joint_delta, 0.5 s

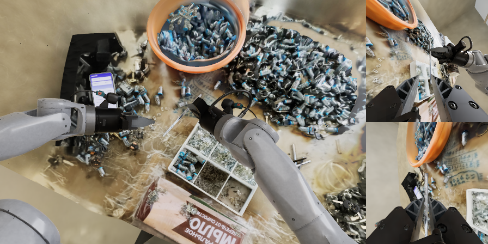R joints -40 -57 16 -93 140 17 -29, 439 104 153, 26 76 -59, -10 -59 -80, 5. L joints 121 -15 -83 -110 -104 20 -24, 342 183 160, 49 -77 -41, -20 -56 80, 24. Camera 161 -11 953, 27 13 -95, 44 -90 0

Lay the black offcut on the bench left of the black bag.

R498459490538474519540495 L501501499499499499499499
